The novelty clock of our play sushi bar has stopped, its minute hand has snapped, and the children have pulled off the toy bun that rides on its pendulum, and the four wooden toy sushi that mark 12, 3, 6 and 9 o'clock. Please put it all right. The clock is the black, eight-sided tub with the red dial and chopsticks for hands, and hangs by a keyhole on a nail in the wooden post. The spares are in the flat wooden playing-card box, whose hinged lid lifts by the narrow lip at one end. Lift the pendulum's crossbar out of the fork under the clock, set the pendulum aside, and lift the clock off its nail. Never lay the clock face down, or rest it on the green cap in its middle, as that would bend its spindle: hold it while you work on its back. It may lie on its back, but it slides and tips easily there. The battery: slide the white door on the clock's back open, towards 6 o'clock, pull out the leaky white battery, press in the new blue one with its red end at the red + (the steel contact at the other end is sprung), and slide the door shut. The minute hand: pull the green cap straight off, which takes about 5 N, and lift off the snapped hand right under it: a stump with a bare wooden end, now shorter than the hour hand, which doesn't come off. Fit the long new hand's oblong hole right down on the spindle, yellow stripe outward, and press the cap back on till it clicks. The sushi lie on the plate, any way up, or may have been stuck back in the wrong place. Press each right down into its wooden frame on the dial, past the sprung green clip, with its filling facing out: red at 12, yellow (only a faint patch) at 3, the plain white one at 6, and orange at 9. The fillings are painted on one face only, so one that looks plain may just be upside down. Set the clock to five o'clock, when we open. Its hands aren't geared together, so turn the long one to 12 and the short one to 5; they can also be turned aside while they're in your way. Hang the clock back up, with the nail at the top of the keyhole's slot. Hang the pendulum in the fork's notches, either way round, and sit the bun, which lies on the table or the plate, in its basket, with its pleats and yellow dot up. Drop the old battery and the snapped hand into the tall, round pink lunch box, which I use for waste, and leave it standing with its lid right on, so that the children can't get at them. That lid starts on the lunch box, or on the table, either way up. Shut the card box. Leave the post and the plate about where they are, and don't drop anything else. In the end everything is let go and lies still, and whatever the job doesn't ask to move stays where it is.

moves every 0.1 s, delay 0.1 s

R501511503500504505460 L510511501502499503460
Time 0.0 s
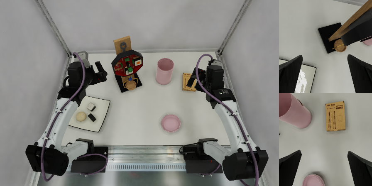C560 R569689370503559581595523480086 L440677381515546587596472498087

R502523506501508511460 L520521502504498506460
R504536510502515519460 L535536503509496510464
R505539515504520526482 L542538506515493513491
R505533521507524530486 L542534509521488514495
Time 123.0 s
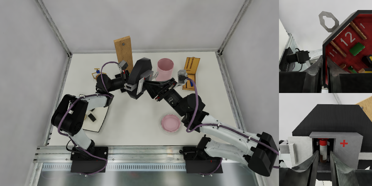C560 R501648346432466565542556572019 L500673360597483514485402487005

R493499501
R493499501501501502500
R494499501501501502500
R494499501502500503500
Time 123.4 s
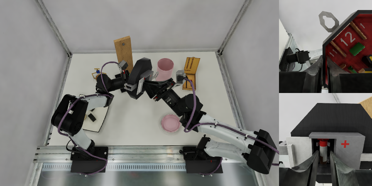C560 R499648347434465566542556572019 L500673360597483514485402487005

R495498500
R496500500
R497501499
R497502498
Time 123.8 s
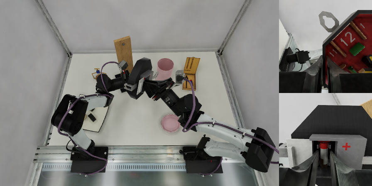C560 R499647347435462566541555573019 L500673360597483514485402487005

R497503499
R497504499
R496505499
R496505499
R496505499
R496505499
R496505499
R497505499
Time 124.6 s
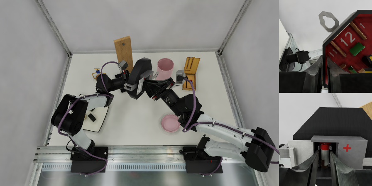C560 R499647347435461565540555573019 L500673360597483514485402487005

R498504499
R499503499
R499503499
R499503499
R499503499
R499503499
R499503499
R499503499
R499503499
R499503499
R499503500
R499502500
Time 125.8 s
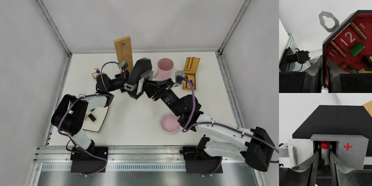C560 R499647347435462565540555573019 L500673360597483514485402487005

hold
hold
R499501501499500499481
R499501501499500499481
R499501500499500499486
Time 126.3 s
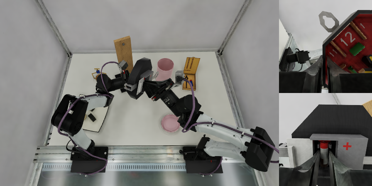C560 R499648347435462566541555573014 L500673360597483514485402487005

R499501500499500499487
R499501500499500499487
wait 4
R504503497
R509505494
R509505495
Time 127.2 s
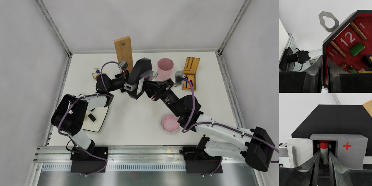C560 R499648347435462566541556572014 L500673360598483514485402487005

R508505496
R504505498
R502506499
R503503499
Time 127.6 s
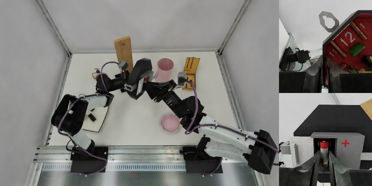C560 R501648346435463566541556572014 L500673360598483514485402487005

R504503499
R507502498
R510502496
R512501495
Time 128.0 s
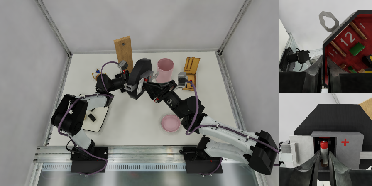C560 R501648345435463566542556572014 L500673360598483514485402487005

R512500495
R509499497
R508500498
R508501499
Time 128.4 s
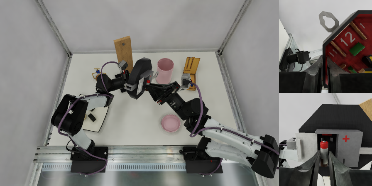C560 R504647343434463566541555572014 L500673360597483515485402487005

R509500499
R510499500
R511499500
R508500501
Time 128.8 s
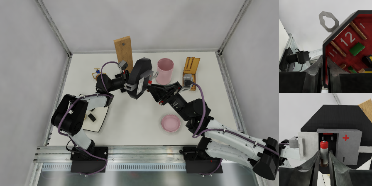C560 R506647342434463565541555573014 L500673360597483515485402487005

R506502502
R503502502
R503502503
R503502503
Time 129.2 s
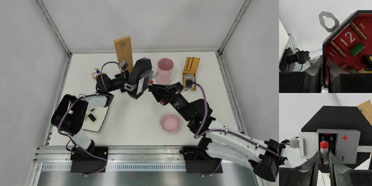C560 R507647342434463565541555573014 L500673360597483515485402487005

R503501503
R503501503
R503501503
R503501503
R503501503
R503501503
R503500502
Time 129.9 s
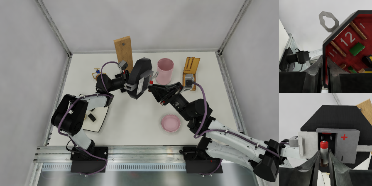C560 R507647342434464566542555572014 L500673360597483515485402487005

R502498500
R501496499
R501495499
R501495499
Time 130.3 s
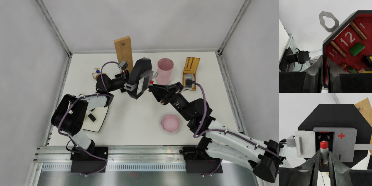C560 R507648342434465566542556572014 L500673360597483515485402487005

R508495496
R514495493
R524495499501502499490
R529496506499503495490
R530503526495506485490
R528509540491508476490
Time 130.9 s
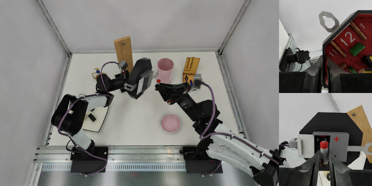C560 R516646343437463568545554571014 L500673360597483515485402487005

R522511551488508470490
R517517555486507467490
R513528558483505465490
R512533560482505464490
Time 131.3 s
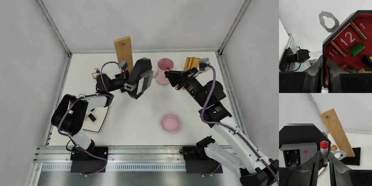C560 R525647360441486579566548558014 L500673360597483515485402487005

R513533560482505465490
R514530558483504466490
R515530555483504467490
R516527553484504468490
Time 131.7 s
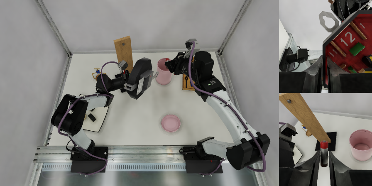C560 R529659384448527581584534543014 L500673360597483514485402487005

R515528550484503470490
R515532547483504472490
R516534542483504474490
R516534537483504476490
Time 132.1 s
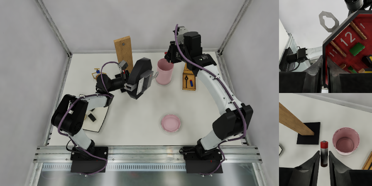C560 R530669401458552574591520537014 L500673360597483514485402487005

R515533531484503478490
R515532527484503479490
R514534522484503481490
R512536518484502482490
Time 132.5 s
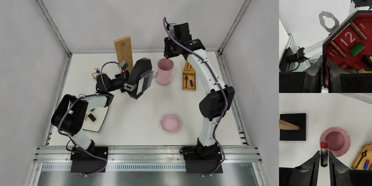C560 R530678412468568566593511534014 L500673360597483514485402487005

R510544510484502484490
R509550504484501484490
R508544496488501488490
R507532495494500491490
